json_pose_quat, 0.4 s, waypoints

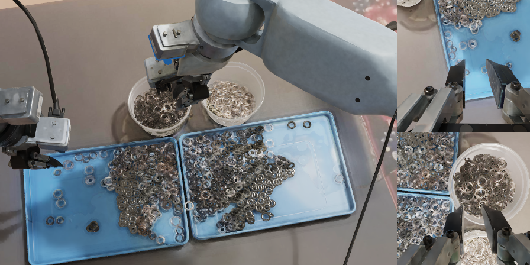R 542 -5 110, 3 26 -96, 99 15 7, 21. L 453 197 142, 3 -27 -96, -98 17 -7, 23. Camera 100 19 1023, 38 -5 -92, -14 -99 0
{"right": {"position": [0.542, -0.005, 0.110], "rotation": [0.076, -0.641, -0.756, -0.110], "gripper": 0.021}, "left": {"position": [0.453, 0.197, 0.142], "rotation": [0.079, 0.636, -0.759, 0.114], "gripper": 0.023}}

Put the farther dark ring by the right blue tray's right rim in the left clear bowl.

{"right": {"position": [0.525, -0.026, 0.142], "rotation": [0.079, -0.640, -0.756, -0.113], "gripper": 0.023}, "left": {"rotation": [0.079, 0.636, -0.759, 0.115]}}
